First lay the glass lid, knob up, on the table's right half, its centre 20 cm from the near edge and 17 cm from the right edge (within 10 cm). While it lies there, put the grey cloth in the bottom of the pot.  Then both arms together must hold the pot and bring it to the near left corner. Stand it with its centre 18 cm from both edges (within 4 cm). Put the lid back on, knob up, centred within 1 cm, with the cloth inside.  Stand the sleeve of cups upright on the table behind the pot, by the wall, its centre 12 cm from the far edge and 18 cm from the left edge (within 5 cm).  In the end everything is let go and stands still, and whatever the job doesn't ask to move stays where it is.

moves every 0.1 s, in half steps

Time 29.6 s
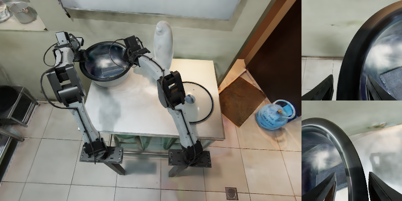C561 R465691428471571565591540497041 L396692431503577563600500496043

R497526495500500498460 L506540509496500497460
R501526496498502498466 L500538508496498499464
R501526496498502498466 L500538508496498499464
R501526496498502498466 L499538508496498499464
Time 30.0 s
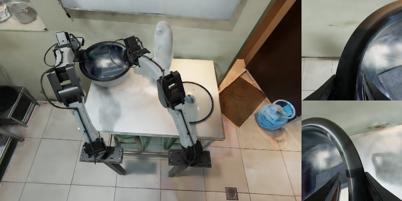C561 R465692428471570565591541497035 L396692431503577563600500495038

R501512496 L500524508
R501498494 L501508506
R501470486 L500480498
R500444480 L500454492
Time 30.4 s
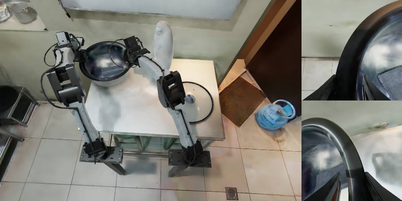C561 R464691428471570565591541497035 L396692431503577563600500495038

R501432474 L499442486
R502422470 L500432480
R499426475 L499432486
R498430479506502499490 L498434491
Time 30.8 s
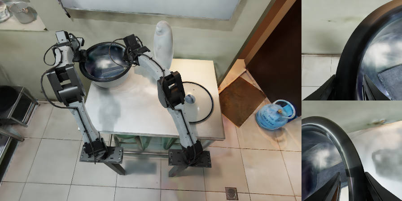C561 R465690426471573562592540495035 L396692429504580560600498495038

R499430484508502500490 L497432493506498503490
R499430484508502500490 L497432495506498503490
R499430484508502500490 L497432495508498501490
R499430486508502500490 L497432495508498501490
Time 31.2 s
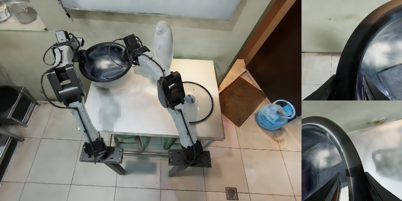C561 R465690426471574561592540495035 L396692428504581558600498496038

R500432488511502498490 L496436499510498502490
R502434490510504500490 L499436504512500502490
R502438498512504500490 L500438512516500503490
R503444507514502503490 L498438520517500505490
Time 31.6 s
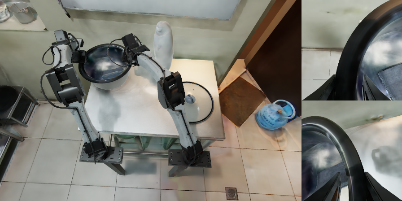C561 R465688422473576559593537494035 L396691425505584554600496496038

R499450514515502505490 L496440524521498506490
R497454516515502505490 L493442525521498508490
R497462518513500507490 L493450525519498506490
R495474517511500506490 L491462525517498505490
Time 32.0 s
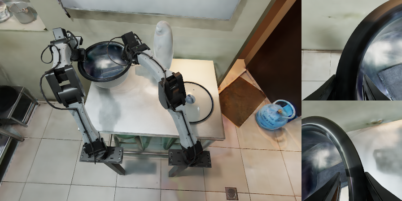C561 R465684422473574562592538495035 L397686425505582556600497496038

R495484515507500503490 L491476525513498505490
R498494512 L494488519511498504490
R499498508 L495494515507498503490
R497504506 L496498511506498503490
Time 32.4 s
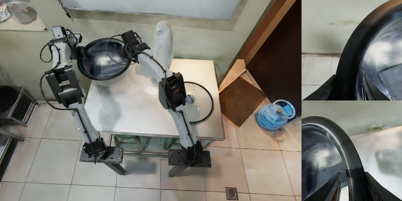C561 R465681424473572565592538496035 L396684427505580560600498495038

R495508503 L494502509
R496510501 L495504507
R496510501 L495504505
R494512499 L493506503
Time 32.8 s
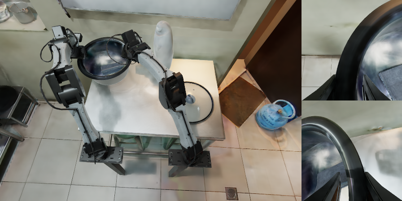C561 R465681424474571565592538496035 L397683428505579561600498495038

R494512499 L494506501
R492514499 L492508500
R492514499 L492508499
R497514481 L497508483
R501516464 L500510465
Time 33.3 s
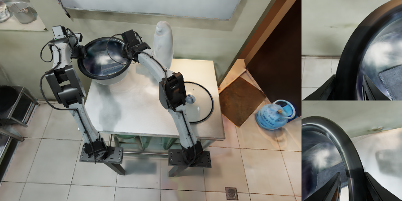C561 R465681424473571565592539496035 L397683428503579562600499495038

R512520425 L512516427
R525514387 L524514395
R535500358 L535504368
R535492348504504501490 L534492362505504497490
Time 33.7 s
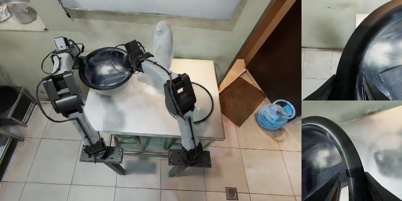C561 R469686408471574561592539496035 L401688409501581558600500498038

R533492349508504501490 L534490364509504498490
R534500350508506500490 L535500368507506497490
R538512352506506499490 L541514371505506497490
R540524351505508497490 L543528372501508494490
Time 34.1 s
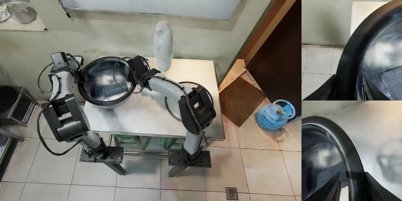C561 R475683384470571563591541498035 L406684386499578562600503499038

R534544372503506496490 L539550391500508492490
R528560393501506496490 L533568411496508491490
R519570434501506496490 L523576452494506491490
R511574463501504496490 L516580479494506491490
